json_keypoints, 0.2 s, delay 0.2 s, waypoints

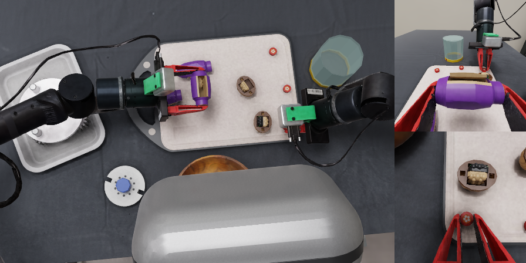R 317 -181 22, 1 53 -85, 100 -2 0, 15. L 394 6 114, -3 -99 -17, -100 3 0, 67. Camera 154 39 1038, 17 -2 -99, -12 -99 0
{"right": {"points": [315.7, -245.3, 123.0, 299.8, -180.8, 21.6, 335.1, -181.6, 21.7]}, "left": {"points": [396.8, 124.2, 133.7, 350.3, 7.1, 113.5, 437.2, 4.8, 113.8]}}

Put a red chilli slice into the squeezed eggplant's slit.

{"right": {"points": [315.8, -240.7, 151.4, 303.3, -176.3, 49.9, 331.8, -177.0, 50.0]}, "left": {"points": [396.2, 124.2, 132.6, 370.4, 6.4, 112.7, 416.4, 5.3, 112.7]}}
